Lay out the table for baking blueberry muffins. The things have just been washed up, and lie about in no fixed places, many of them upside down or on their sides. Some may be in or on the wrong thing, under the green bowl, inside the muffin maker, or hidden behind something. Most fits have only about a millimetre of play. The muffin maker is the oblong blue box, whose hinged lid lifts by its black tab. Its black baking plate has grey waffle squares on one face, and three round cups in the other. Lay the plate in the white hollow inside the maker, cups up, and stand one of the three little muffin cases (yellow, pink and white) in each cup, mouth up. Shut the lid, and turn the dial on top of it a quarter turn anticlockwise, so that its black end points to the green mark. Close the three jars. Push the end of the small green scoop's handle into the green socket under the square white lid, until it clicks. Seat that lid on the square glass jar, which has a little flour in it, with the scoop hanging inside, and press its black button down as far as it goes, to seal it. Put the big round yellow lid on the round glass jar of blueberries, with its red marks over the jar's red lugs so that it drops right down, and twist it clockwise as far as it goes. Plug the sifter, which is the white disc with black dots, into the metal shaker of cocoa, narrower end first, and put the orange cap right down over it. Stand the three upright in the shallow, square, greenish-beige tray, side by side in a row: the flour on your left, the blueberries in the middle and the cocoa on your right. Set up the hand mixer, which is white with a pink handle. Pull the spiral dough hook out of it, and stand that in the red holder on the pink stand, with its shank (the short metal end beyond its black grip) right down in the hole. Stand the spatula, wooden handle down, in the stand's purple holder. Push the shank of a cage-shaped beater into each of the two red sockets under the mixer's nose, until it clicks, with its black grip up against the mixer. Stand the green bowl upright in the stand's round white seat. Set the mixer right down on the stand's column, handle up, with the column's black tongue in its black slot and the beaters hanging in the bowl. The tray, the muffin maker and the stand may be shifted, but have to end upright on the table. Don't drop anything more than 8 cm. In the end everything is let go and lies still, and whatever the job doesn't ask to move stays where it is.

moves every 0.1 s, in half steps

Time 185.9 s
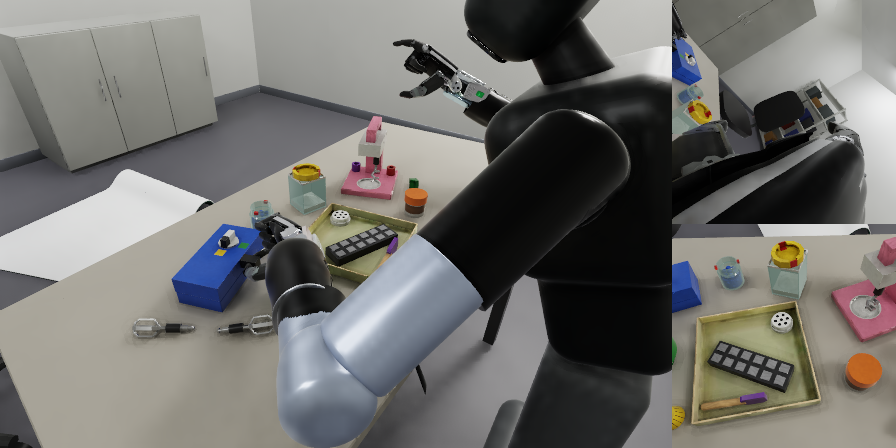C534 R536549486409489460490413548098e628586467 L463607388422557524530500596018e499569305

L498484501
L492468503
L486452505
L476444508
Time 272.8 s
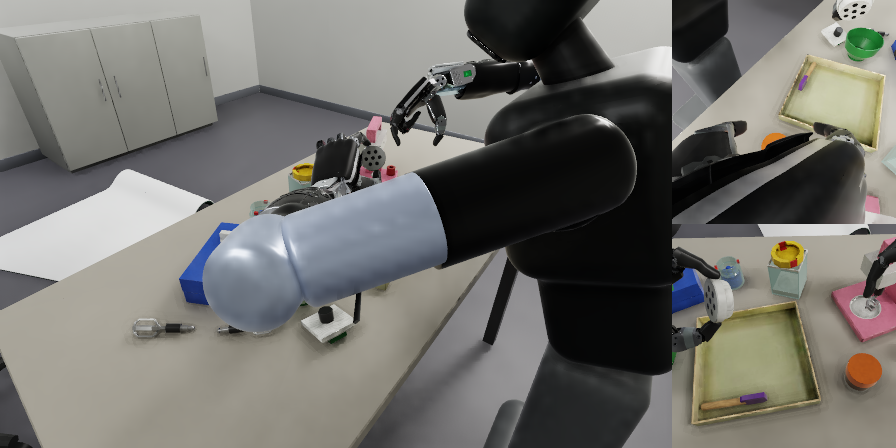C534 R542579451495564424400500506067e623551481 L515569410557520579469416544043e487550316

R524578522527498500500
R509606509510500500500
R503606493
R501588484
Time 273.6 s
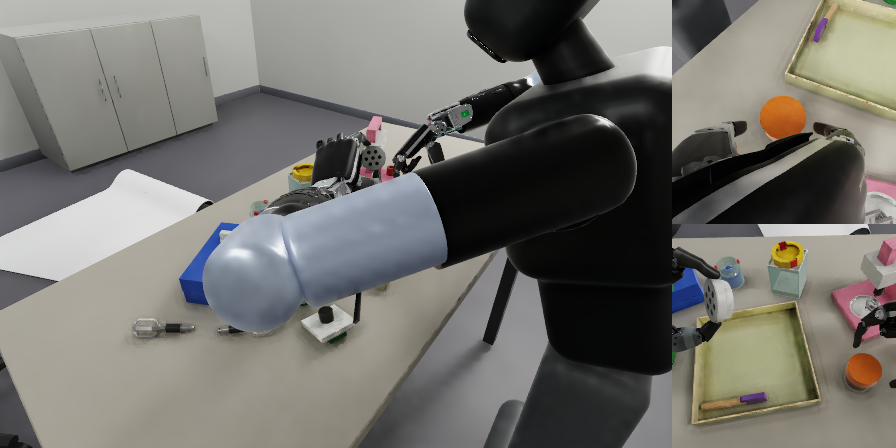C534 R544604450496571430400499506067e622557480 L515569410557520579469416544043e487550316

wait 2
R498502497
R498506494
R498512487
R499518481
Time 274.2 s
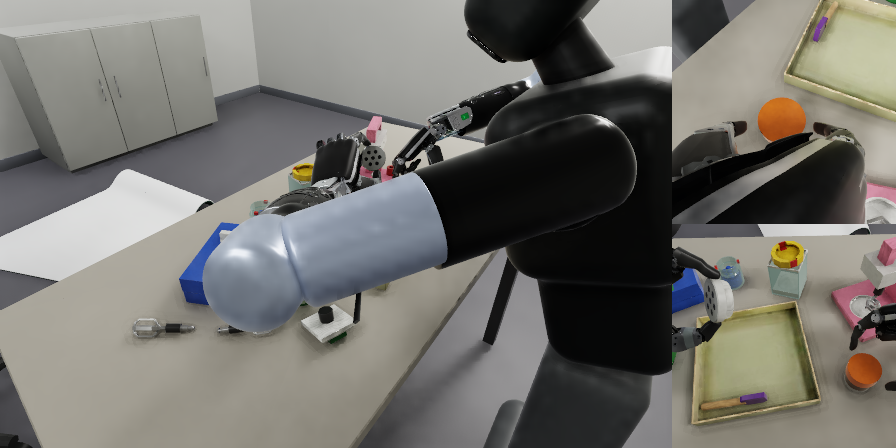C534 R544606448495571430400499506067e621558480 L515569410557520579469416544043e487550316

R501514484
R500510490
R498504494500500500460
R499502498498500501460
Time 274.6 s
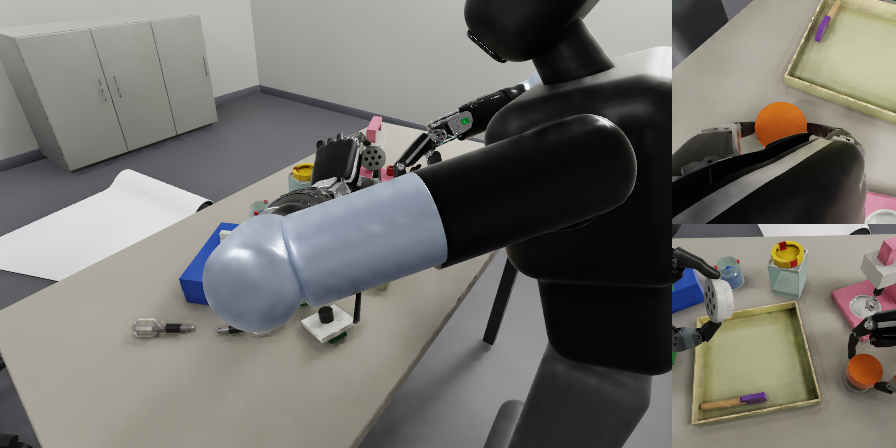C534 R544608446495571430400499506049e621559480 L515569410557520579469416544043e487550316

R500500500498500501460
R500500500500500500460
R498500501500500500460
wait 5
R500494500
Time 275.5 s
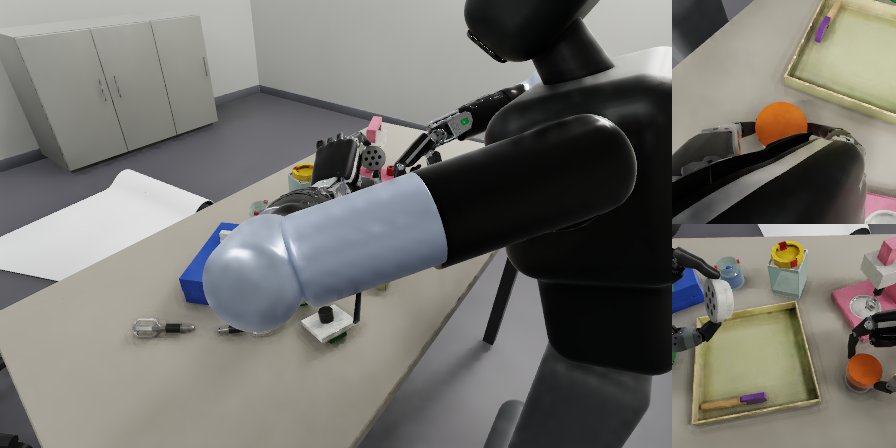C534 R544608446495571429400499505049e621559480 L515569410557520579469416544043e487550316

R500488500
R500478500
R500470500
R500474500
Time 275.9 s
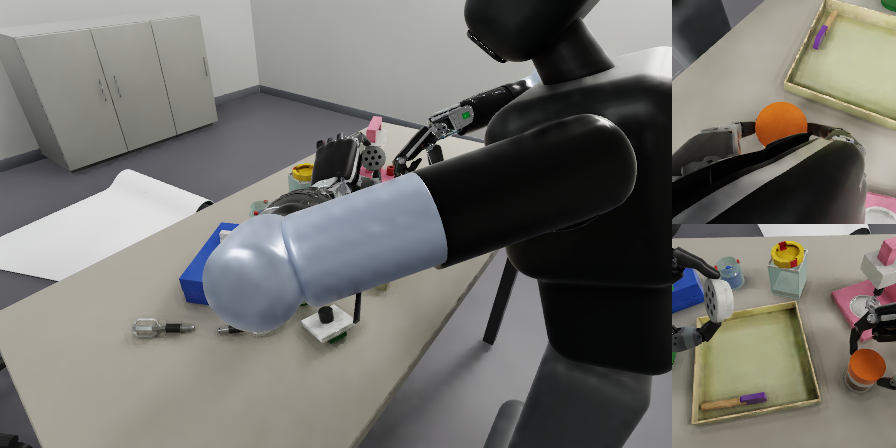C534 R544603446495570429400499506049e621557480 L515569410557520579469416544043e487550316

R502482499
R502490499
R500496500
hold
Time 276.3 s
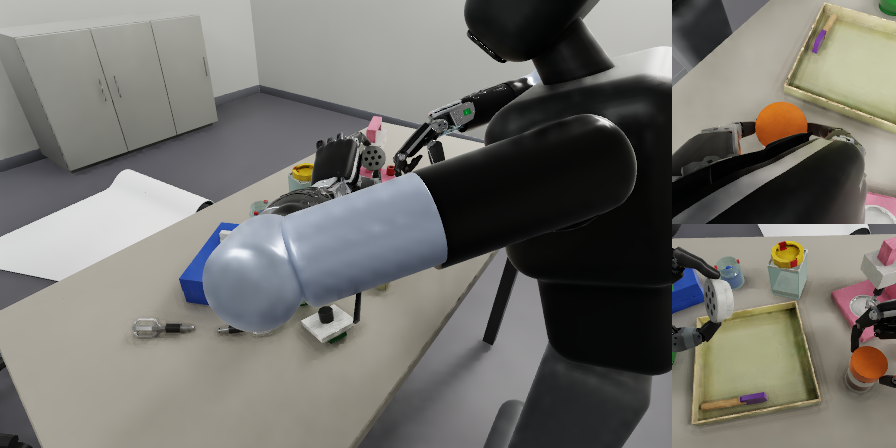C534 R544602446495571429400499506049e622556480 L515569410557520579469416544043e487550317

hold
R504490502 L511510512489506505490
R508482504 L520520525480510510490
R524460520 L542538551460520516490
R541444532 L560556573441528525490
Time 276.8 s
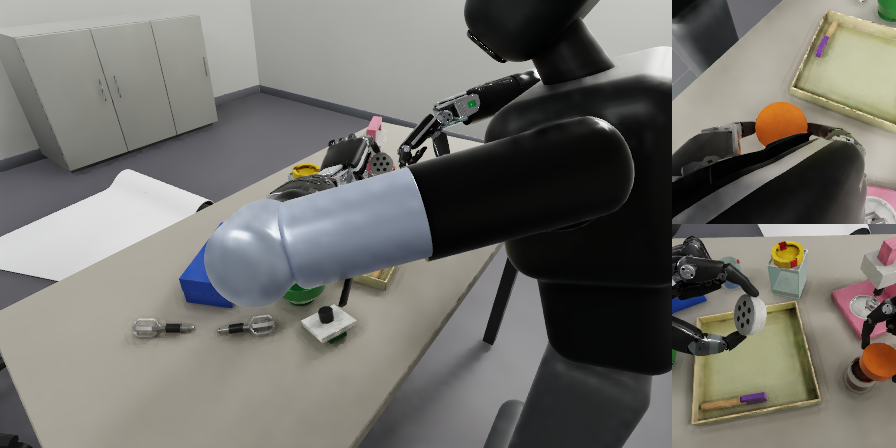C534 R548596449496570429400499505049e626551480 L521576418562544565483427566043e486550327

R553434543 L569560586435532529490
R561432547 L571564589433534531490
R562434549504502499490 L571564589433534531490
R560436546 L573564591433534531490
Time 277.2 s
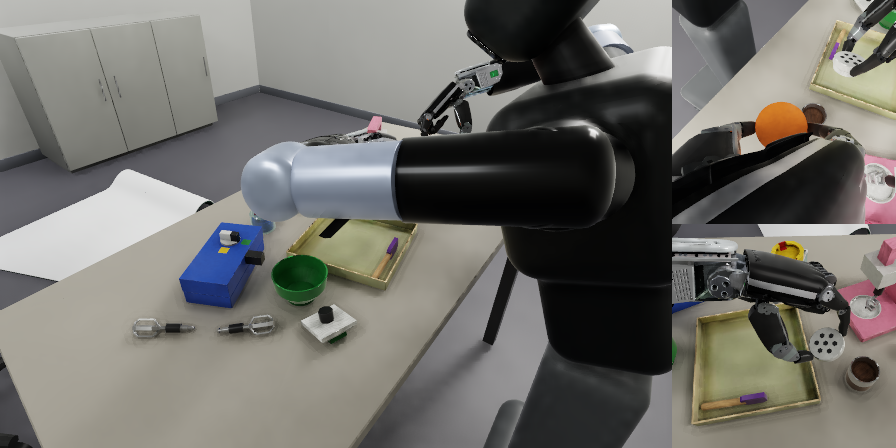C534 R560582459495571430400499505049e638538475 L536591436558580516515470594043e490551357

R543452533 L562560576444528525490e576512647
R526470523 L552558561455524520490e585518619
R513488511 L528544536474512511490
R504496502 L513526518490504507490
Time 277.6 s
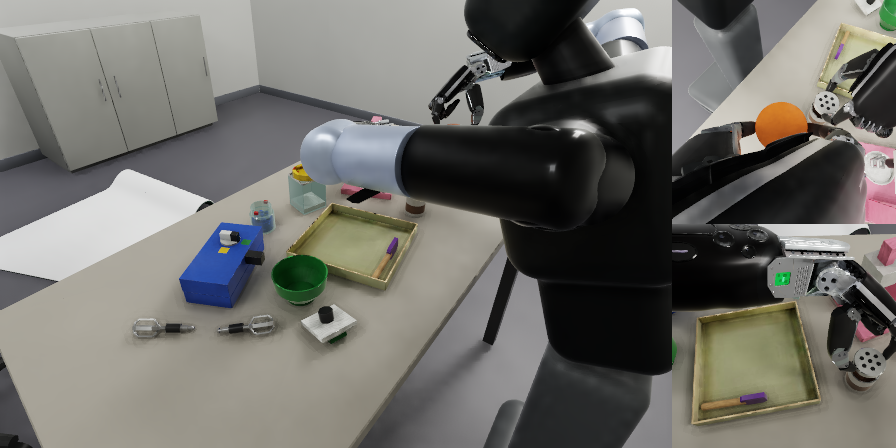C534 R565576463495571430400499506049e642531471 L544601446548586486530499595043e503553379

R500500500 L501512504
hold
hold
hold
L499502498502500499490
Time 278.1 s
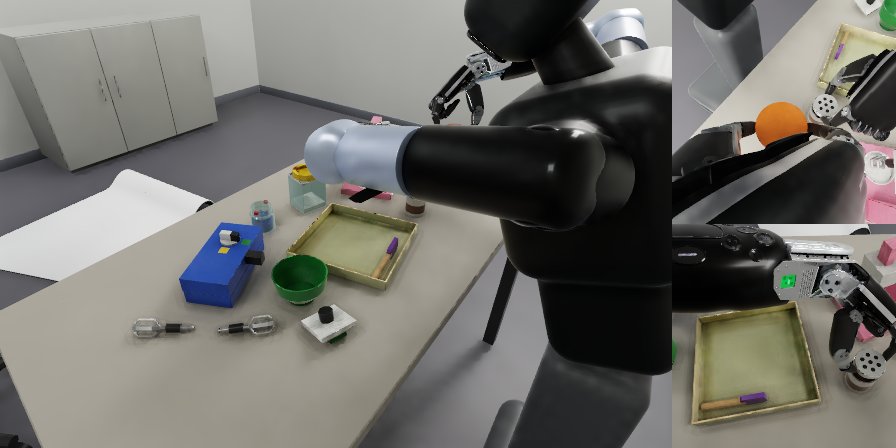C534 R565576463495571430400499506049e642531471 L544602447548587485531500595043e504553380

L499504498503500498490
L499506498
L500508497504500499490
L499508498
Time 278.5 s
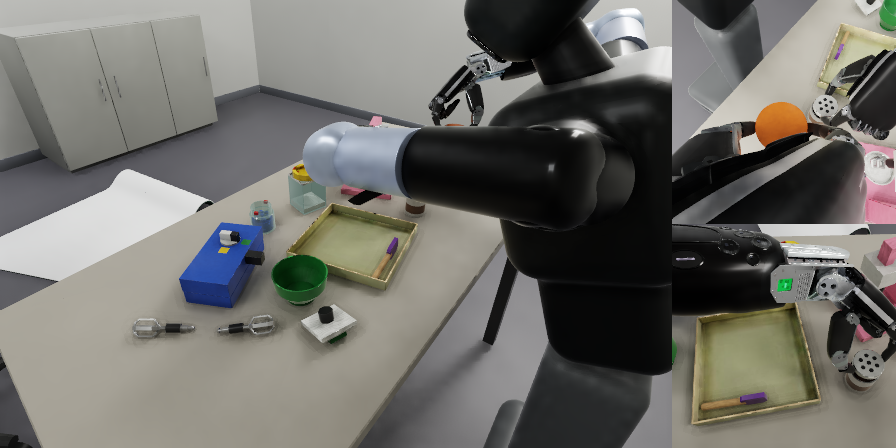C534 R565576463495571430400499506049e642531471 L544603446548587487531497595043e504554379

L499508498
L500508500
L502508499
L500500500
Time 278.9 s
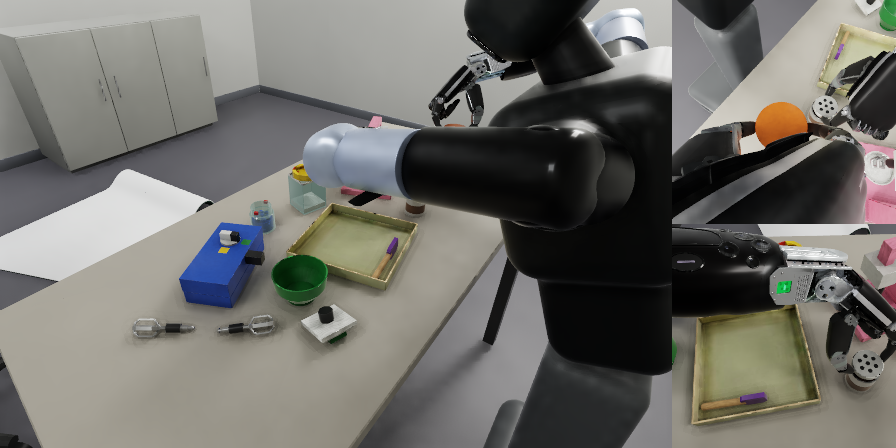C534 R565576463495571430400499506049e642531471 L544604446548587487531497595043e504554379

hold
hold
hold
hold
L500498500
hold
L500496500
L500496500
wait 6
L502502499
L502504499503500498490
L502508499
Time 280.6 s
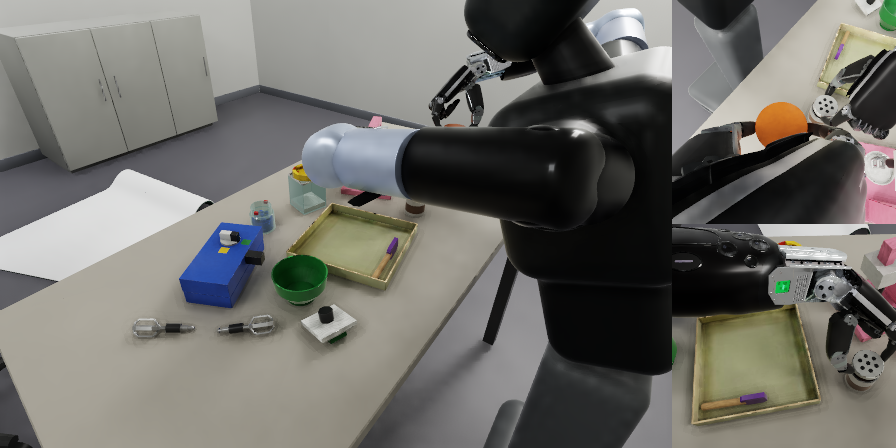C534 R565576463495571430400499506049e642531471 L544603446549586488530496595043e503554379

L502510499
L502508499
L500510500502500499490
L500510500
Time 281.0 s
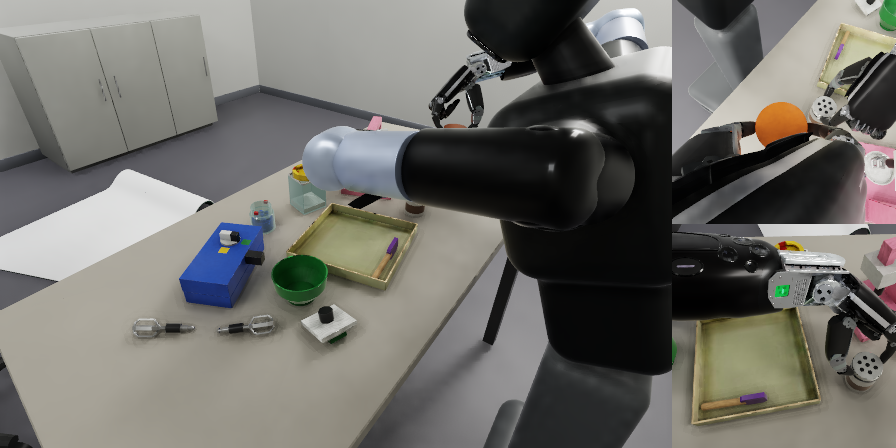C534 R565576463495571430400499506049e642531471 L544605446550586489530495595043e503555379

L500510500
L500508500
L500508500
L500506500
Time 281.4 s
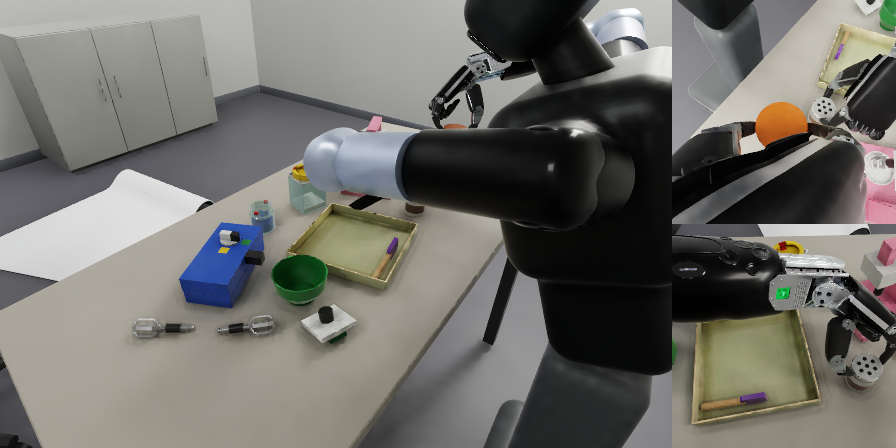C534 R565576463495571430400499506049e642531471 L544605446550586489531494595043e504556379

L500500500
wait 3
L500500500500500500524
L500500500500500500524
L500500500500500500519
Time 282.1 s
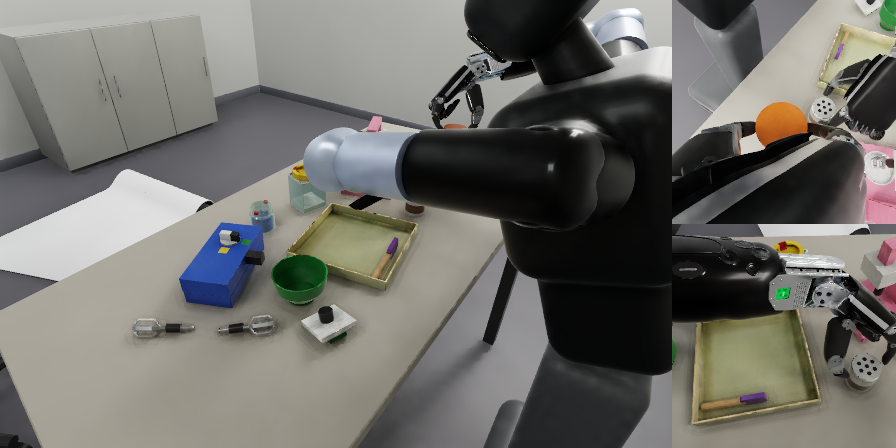C534 R565576463495571430400499506049e642531471 L544605446550586489530494595055e504556379

L500500500500500500505
hold
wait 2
L496494501
L491486501
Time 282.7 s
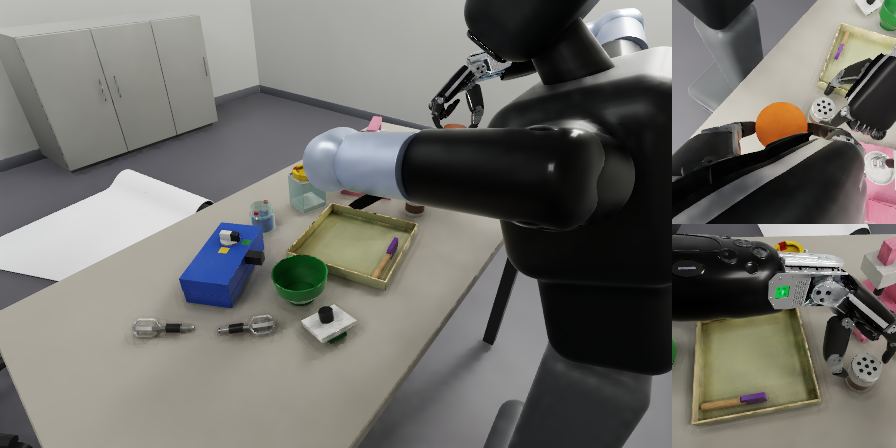C534 R565576463495571430400499506049e642532471 L544605446550586489530495595056e503555379

L484470504
L477456506
R491510491 L474442509504486495500
R481520484 L474436511505472489500
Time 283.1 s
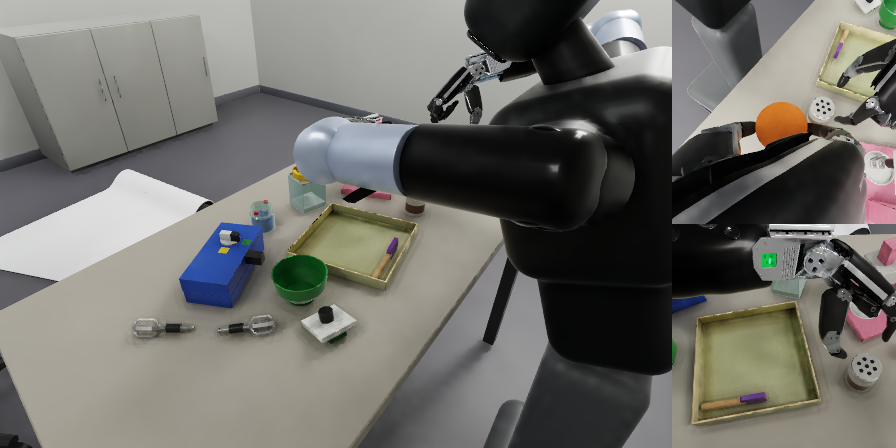C534 R563578462495572430400499506049e641534473 L539595448553585494523493597056e500551376

R459540468 L474426516507452483480
R443556455 L478416518509436479480
R435562443 L476418518510430476491
R432564443 L475422520511428475500
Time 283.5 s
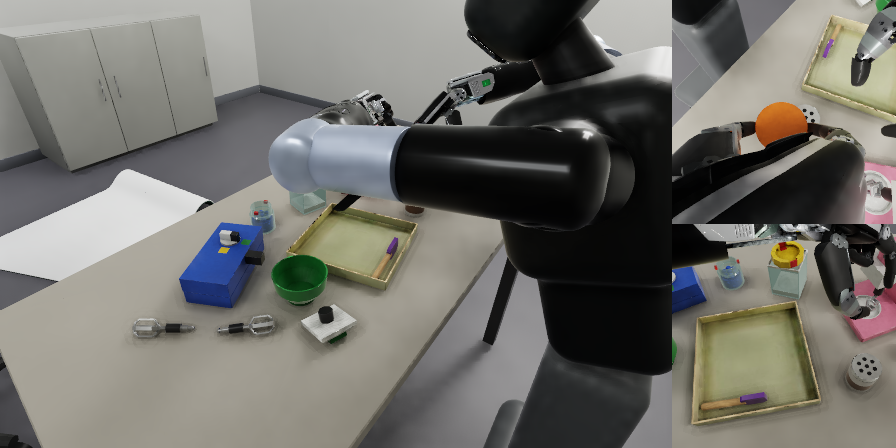C534 R551590453495572431400499507049e631545478 L534578453560575528473487595040e494550368

R445560454 L463444531511428475500
R458556466 L453466541511430475500
R477538482 L443488551510430473500
R491522491 L438498557510430473500
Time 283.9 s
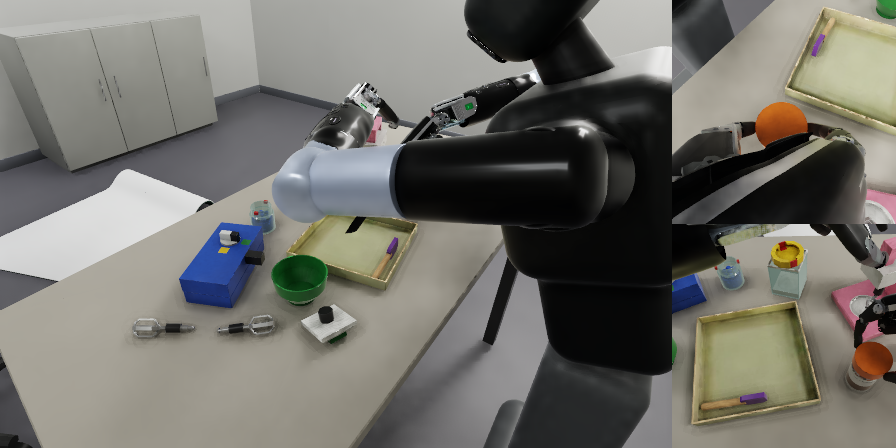C534 R544599447495571430400499506049e623555480 L522571462547561564426489566040e495558366

R497512500 L435506557509430474500
R500506500 L441506555509434474500
L459504539506452481500
L473504524502470486500
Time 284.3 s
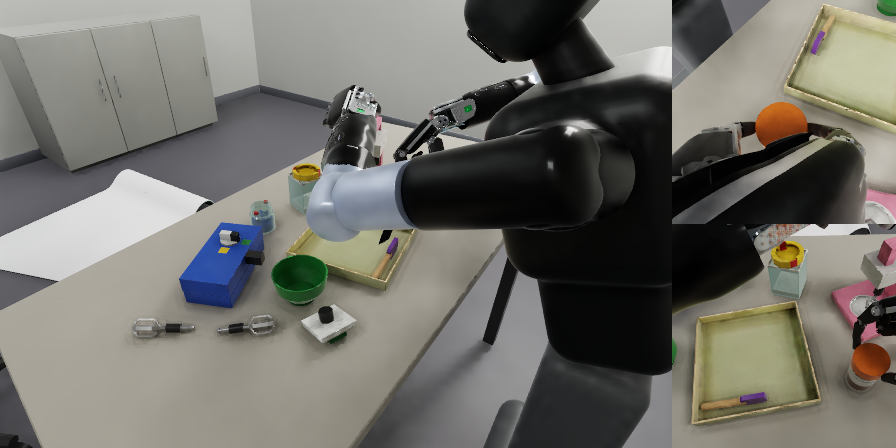C534 R544600447495571430400499506049e622556480 L512571472525551582405499530040e503568372

L487504512501486494500
L497504502e497492502
Le494490499
hold
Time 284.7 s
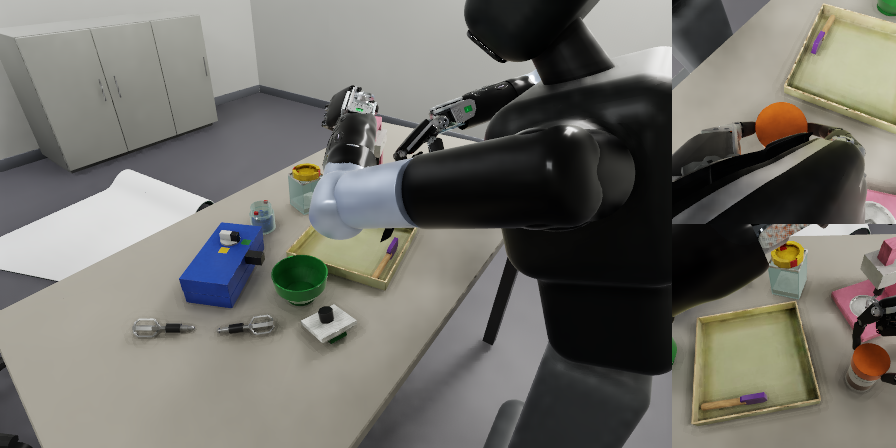C534 R544600447495571430400499506049e622556480 L511571473523550583403500526040e504567373

hold
hold
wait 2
R500502500
R500504500
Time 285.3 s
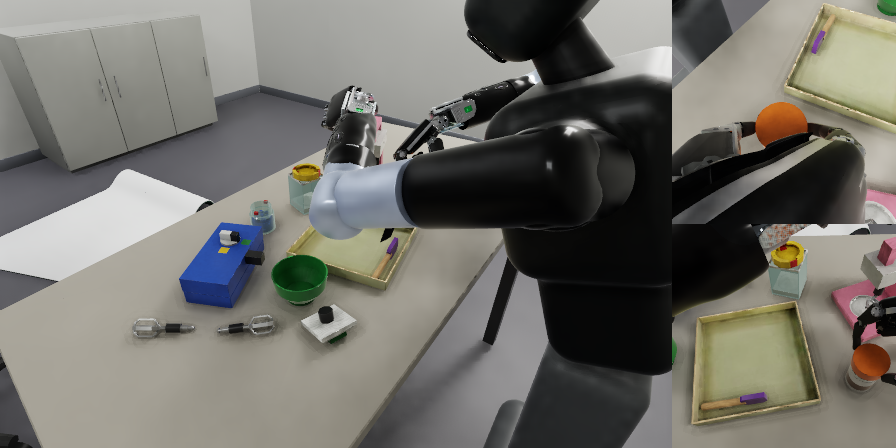C534 R544600447495571430400499506049e622556480 L511571473523550583403500526040e504567373

R500506500
R500508500
R500510500
R499510498
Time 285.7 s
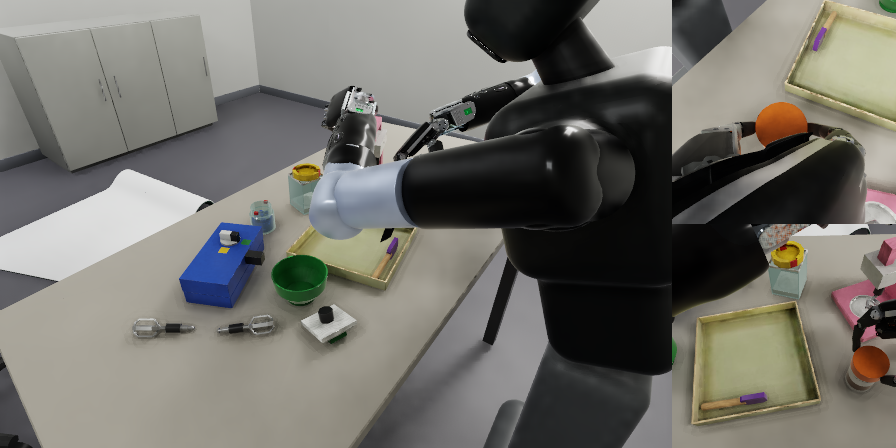C534 R544602447495572430400499506049e622557480 L511571473523550583403500526040e504567373

R497506500
R498506501
R500508500
R500510500
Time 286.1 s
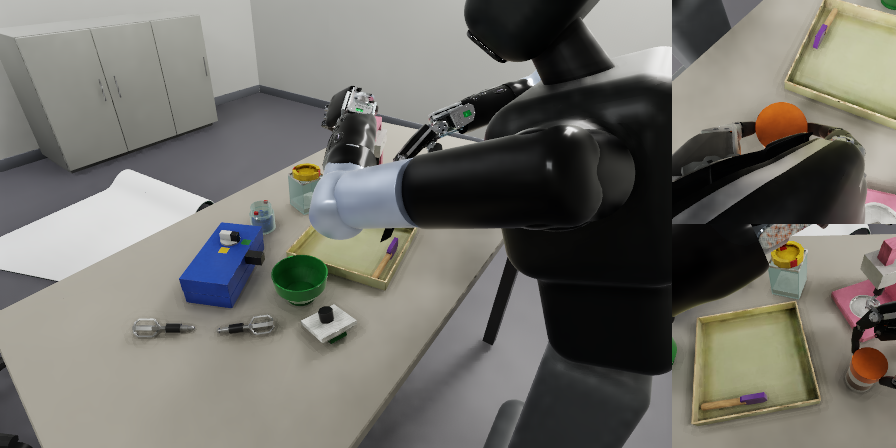C534 R544603447495572430400499506049e622557480 L511571473523550583403500526040e504567373

R500508500
R499506498
R499506498
R498508501
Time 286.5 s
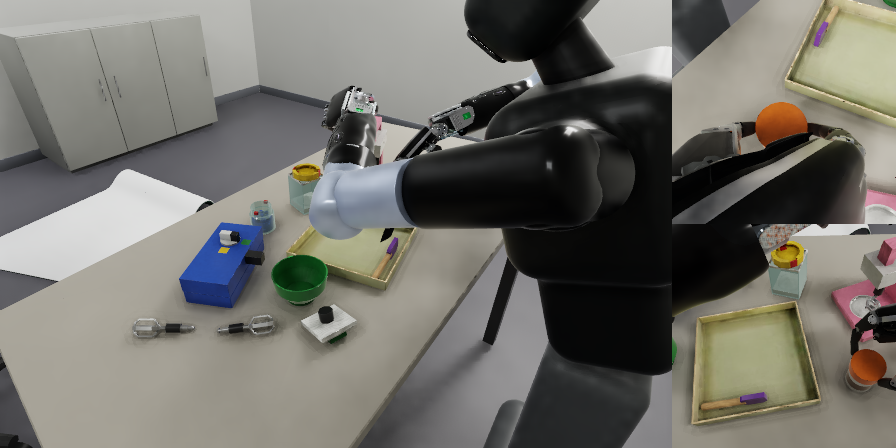C534 R544605447495571430400499506049e622558480 L511571473523550583403500526040e504567373

R498508501
R500506500
hold
hold
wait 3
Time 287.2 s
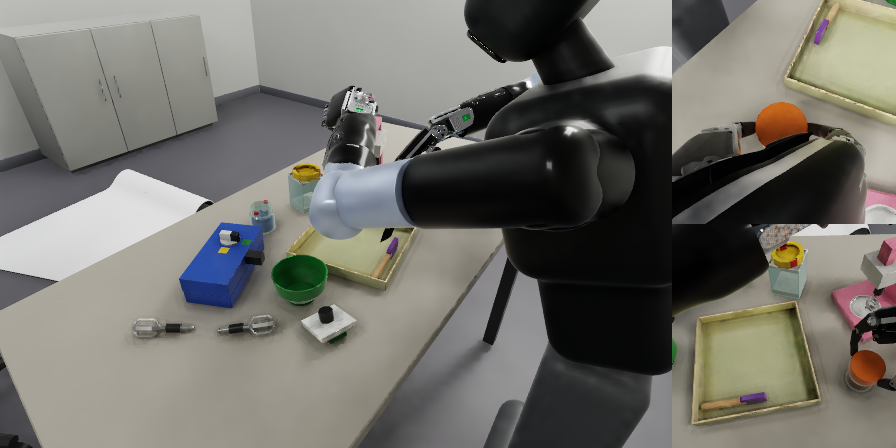C534 R544606447495571430400499506049e621558480 L511571473523550583403500526040e504567373

R500502500501500502523
R500502500501500502523
R500502500500500500518
R499498498500500500505
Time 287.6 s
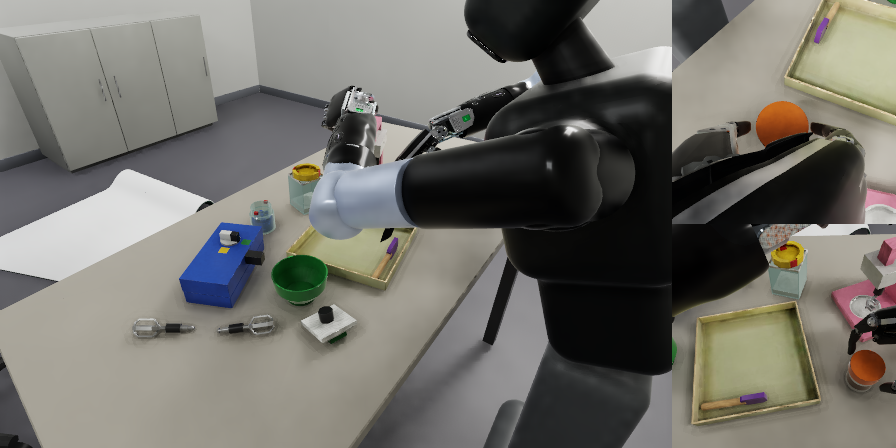C534 R544606447495572430400498506060e621558480 L511571473523550583403500526040e504568373

hold
hold
hold
R499494506 L514510495500500500507
R501488512 L529520489500500500507
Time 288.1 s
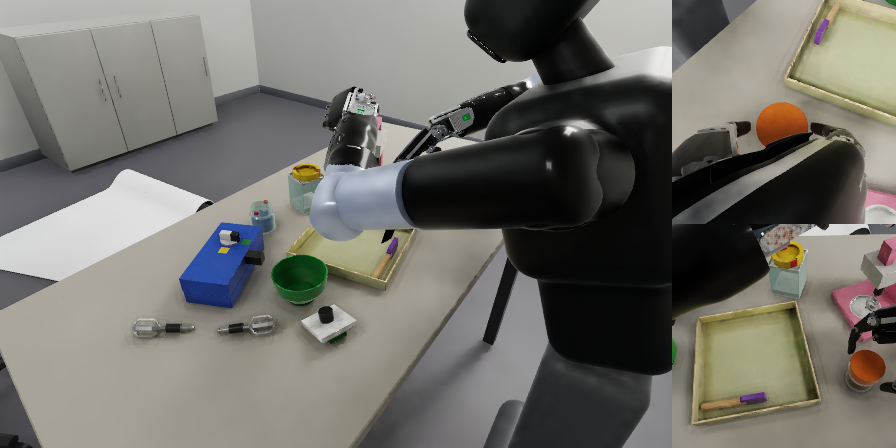C534 R544605447495572430400498505060e622558480 L512572472522550584403500526040e504569372

R501474526 L545536490
R502464538 L551542495
R515448538 L537532503e507504507
R528436536 L517518510e498486511
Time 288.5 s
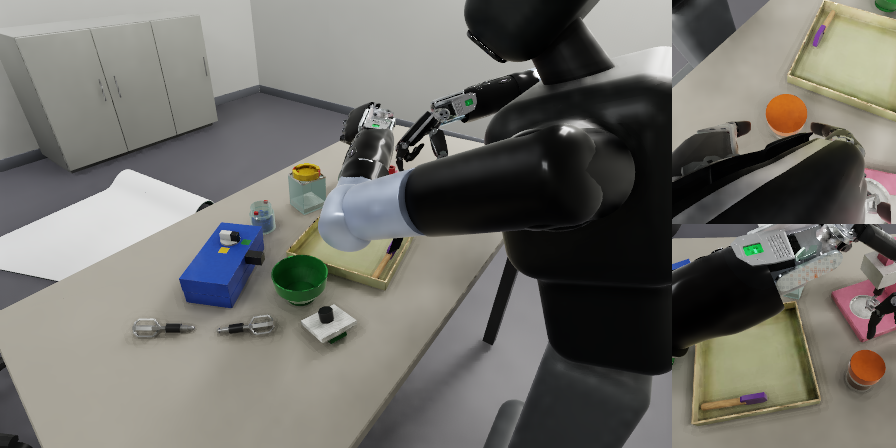C534 R547596454495571430400499506060e626552480 L520579472523550583403501526040e507572372

R545422529 L501506509
R558414522 L502502503
R546434516
R531460512
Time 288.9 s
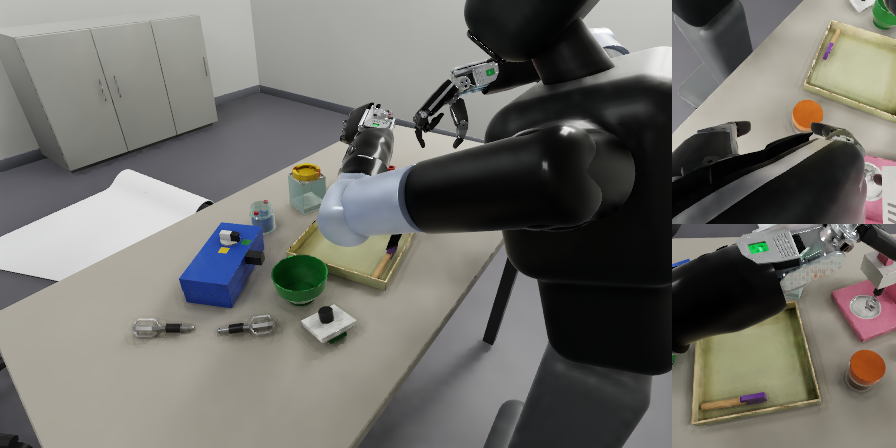C534 R556582458495572430400498506060e635540476 L520579473522550583403500526040e507571373

R515482504 Le493488500
R504494502 Le493488500
hold
hold
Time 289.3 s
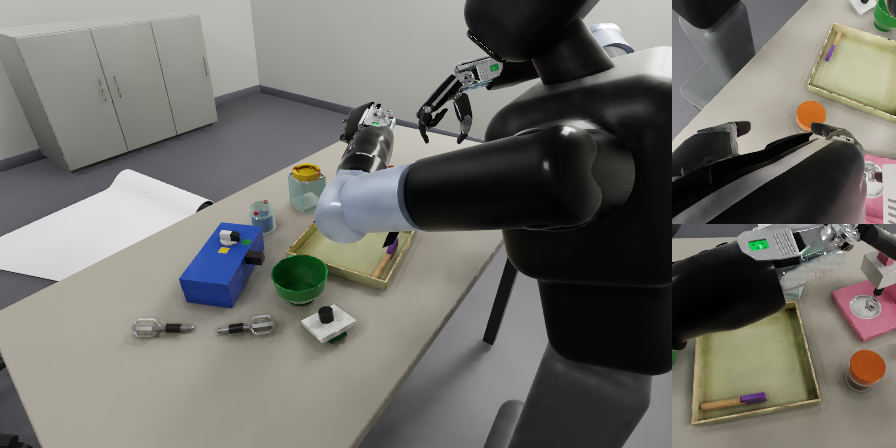C534 R557580458495572431400498506060e637538476 L520579473522550584403500526040e506570373

hold
hold
hold
hold
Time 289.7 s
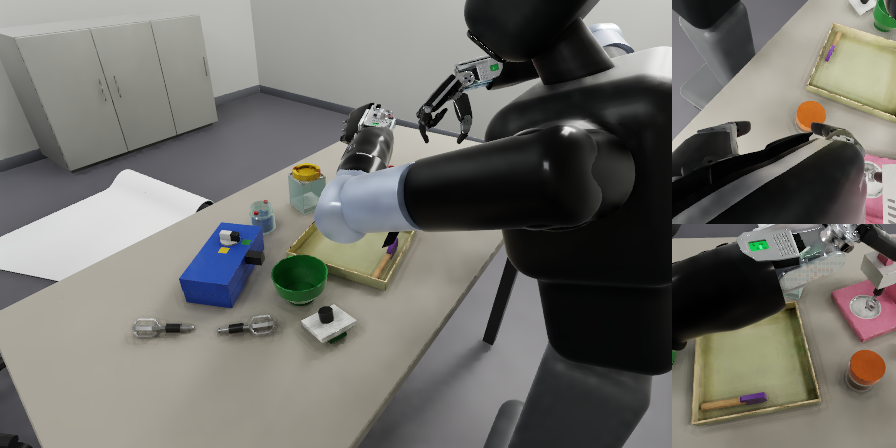C534 R557580458495572430400498506060e637538476 L521579473523550583403500526040e506570373

hold
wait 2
L501502504
L503504508
L508508514
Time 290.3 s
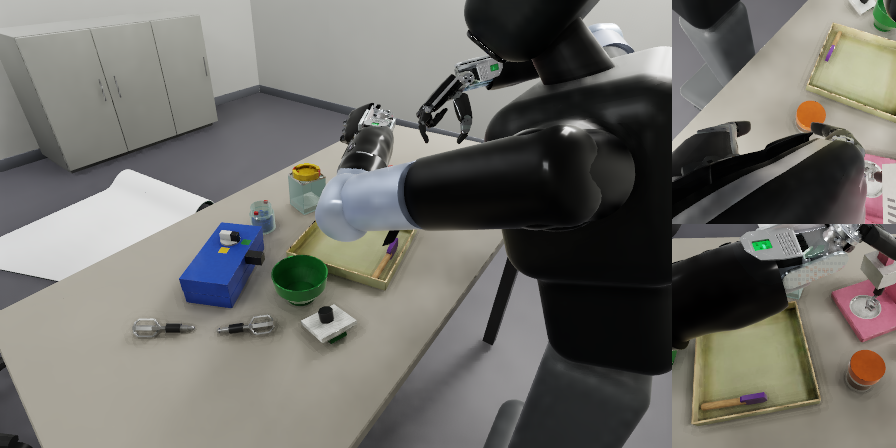C534 R557580458495572431400498506060e637538476 L521580474522550584403500526040e507569374

L510512520
L507510517
L505506511e501484512
L504502505500500500460e497486507
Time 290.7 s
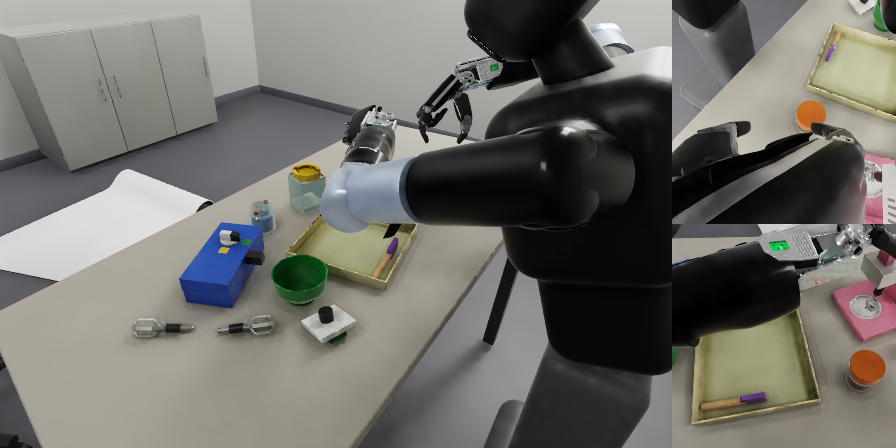C534 R557580458495572431400498506060e637538476 L522582477523550583403501526031e508568377

L500500503500500503460
L500502500500500500483
L502500499500500500483
L502500499500500500483
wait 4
L500498500
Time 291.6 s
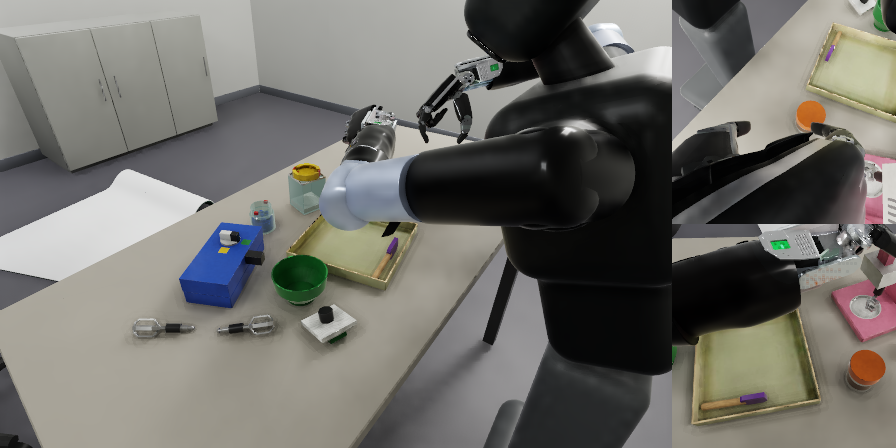C534 R557580458495572431400498506060e637538476 L522582477522550583403500526021e508567377

L500494500
L500484500
L500476500
L500472503
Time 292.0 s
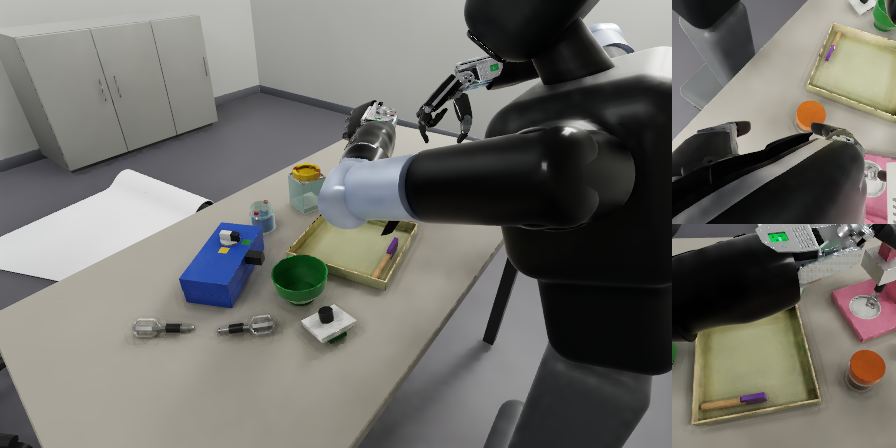C534 R557580458495572431400498506061e637538476 L522579477522551583403500526021e507566377

L500474503
L500480500e490478503
L500484500e490478503
L500490503
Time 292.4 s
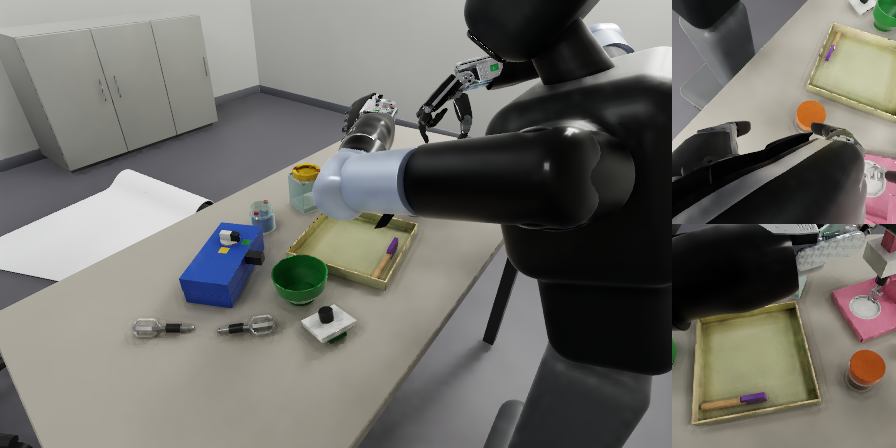C534 R557580458495572431400498506061e637538476 L522576477522551583403500526021e506563378

L501496502
hold
hold
R496498491504494509463 L500492493501502494490
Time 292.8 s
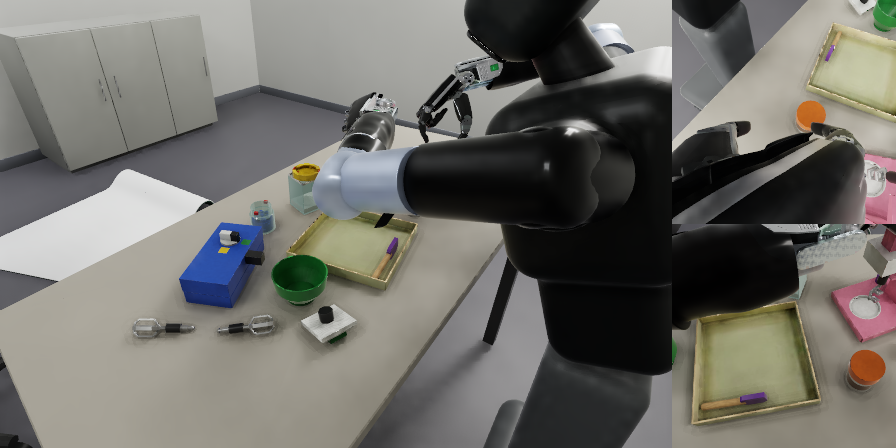C534 R557580458494572431400497505053e637538476 L522575477523550583403501526021e505563377

R490496483507490520463 L498488487501504492490
R478488462515478538487 L489486454502508476490
R470484448521470554500 L482484424504512460490
R464480437523464560500 L473488401505514452490
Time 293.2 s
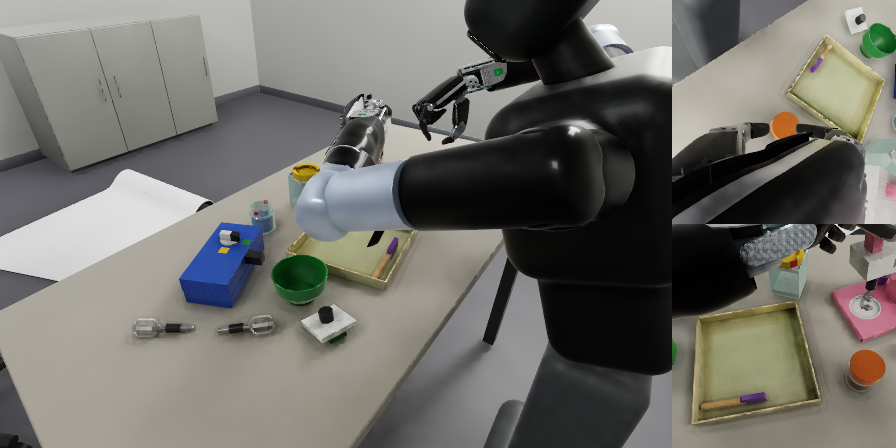C534 R552578450482577439407467486026e636539476 L519572465539542582408520533021e499566366

R463482435526464563500 L475488390508516445490e450514386
R462480434524462564500 L472490385507516441490e458506380
R465480434524462564500 L472490385506518444490
R465480434524462564500 L473490387506518444490
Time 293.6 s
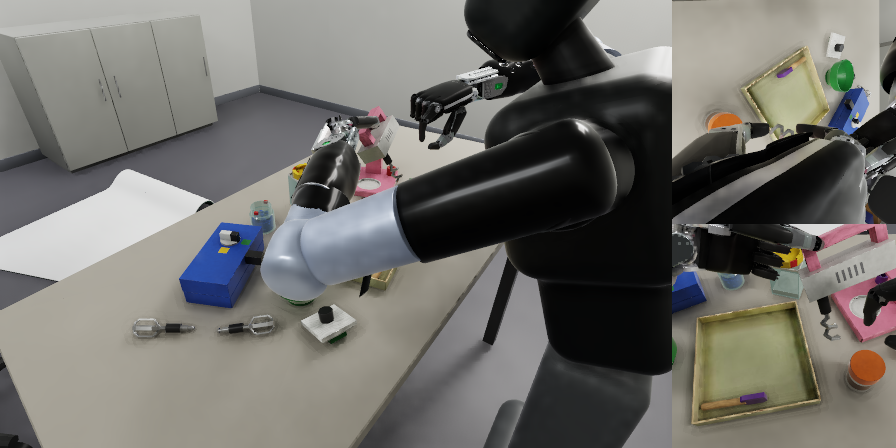C534 R544574438460574447439435455026e631545479 L514569441563515577430554546021e492569342

R465480434524462564500 L473490387505516442490
R465480434523464562500 L473492391505514445490
R464480432524464564500 L476492394506514447490
R464482432523462562500 L481494422505510462490
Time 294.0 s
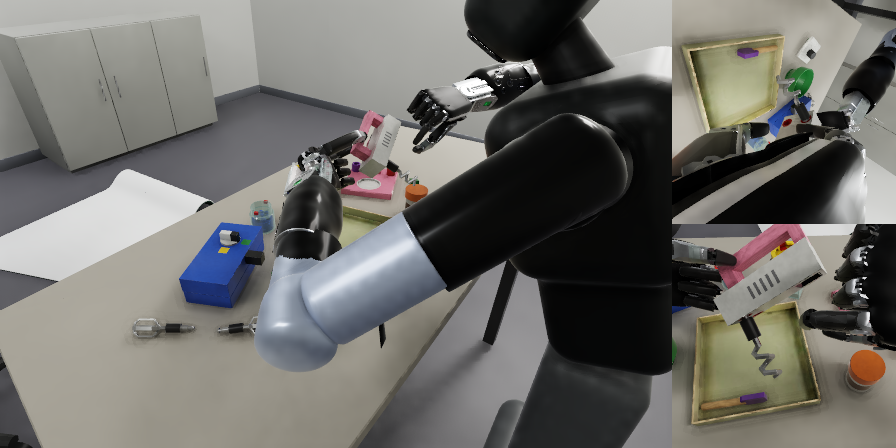C534 R536570424441561446489428431026e620554481 L509567420571486569461574555021e493570321

R464482437523464560500e431554500 L487498451502506476490
R466492446518472546500e435550495 L494498477502504489490
R465500451512480533500 L498500494e495486494
R475506466506488518500 Le493486500
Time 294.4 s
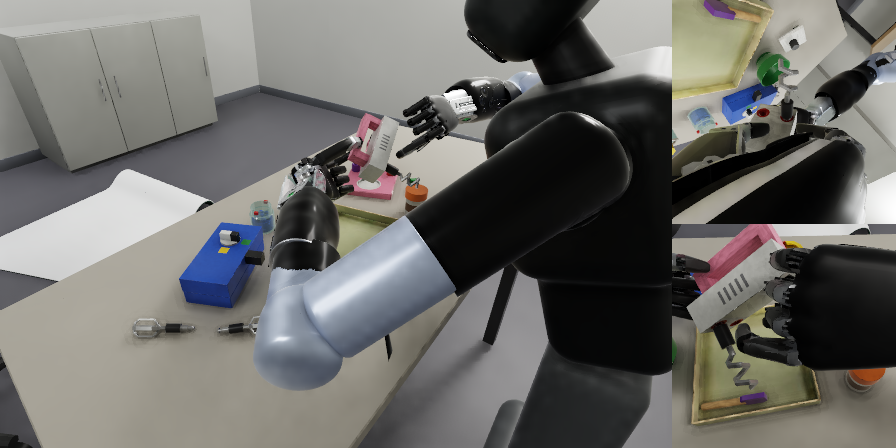C534 R529569414434548442523439424026e608563480 L508567415571480567468576557021e493568316

R485506479501496504500
R493504490
R498502497
hold
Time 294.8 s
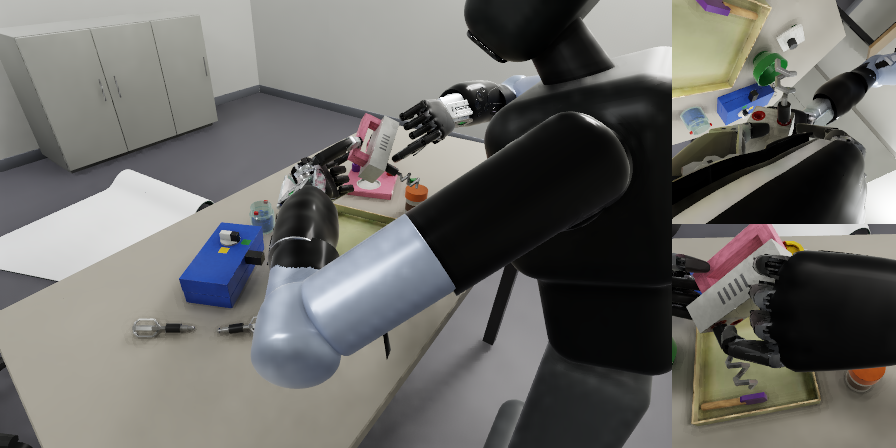C534 R527569413434548442523440424026e605564480 L508567415571480567468576557021e493567316

hold
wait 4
R498502497
R496504495
R490508490501500502500
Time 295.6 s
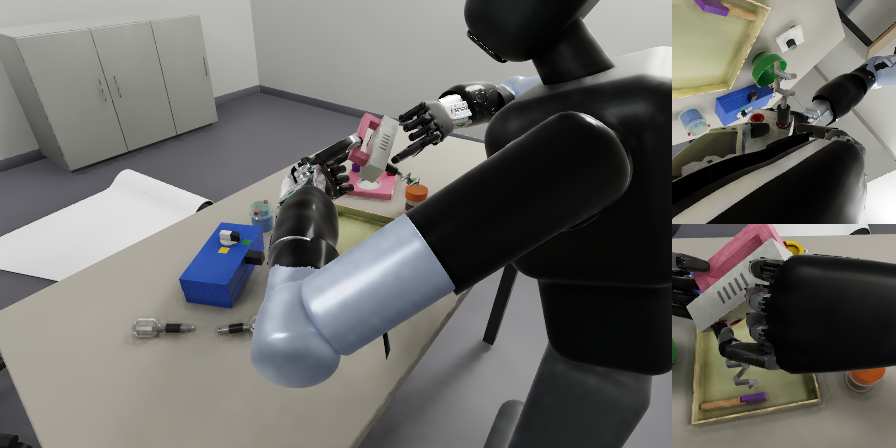C534 R527570412434548442524440424026e604565480 L508567415571480567468576557021e493567316

R486512488
R483512487501500502500
R483512487
R487510489503502500500
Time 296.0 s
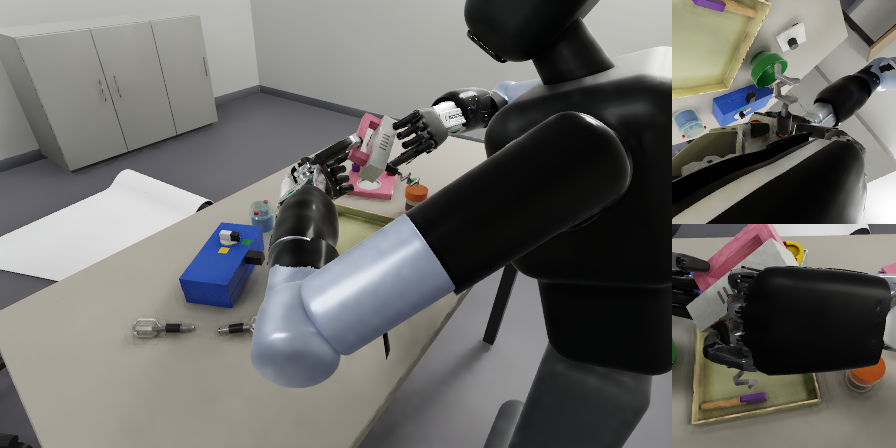C534 R524572409434547442525441423026e600567478 L508567415571480567468576557021e493567316

R493508493
R495502496500500500474
R497500500500500500474
R500500500500500500490
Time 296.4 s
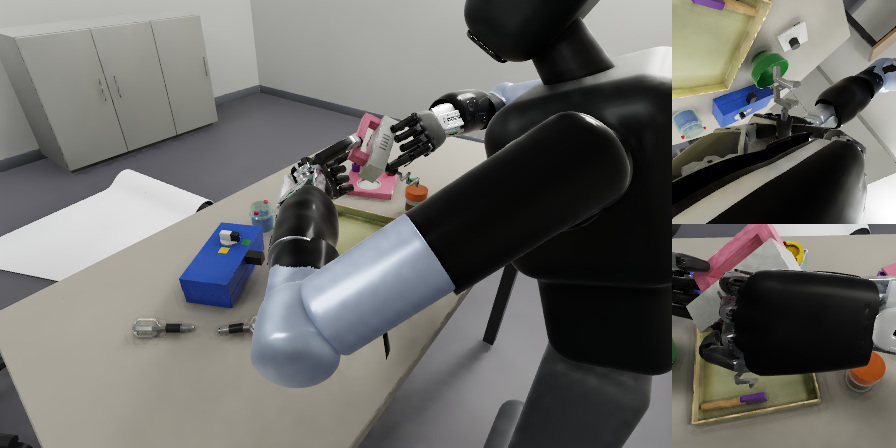C534 R523573408433548443525442423013e598567478 L508567415571480567468576557021e493567316

R500500500500500500490
R500500500500500500490
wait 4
R506504501
R512506499
R522510499
R529514499
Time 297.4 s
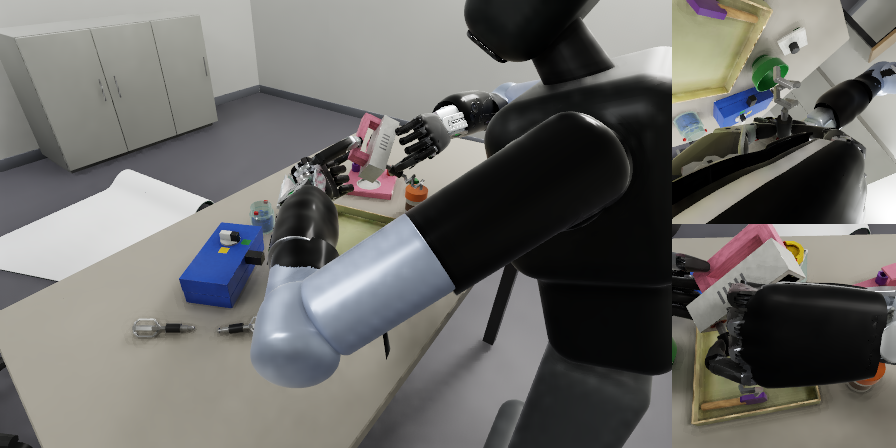C534 R526574408433548443525442423013e601567478 L508567415571480567468576557021e493567316

R523512498
R516508498
R507504500
hold
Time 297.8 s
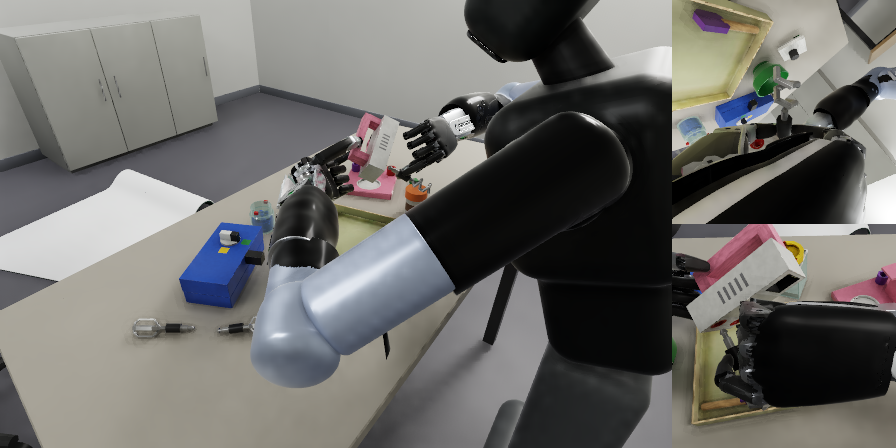C534 R528576408434548443525442423013e604568479 L508567415571480567468576557021e493567316

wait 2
R502504513491506494490
R503508528482512488490
R505516555464522477490
R507522579447530467490
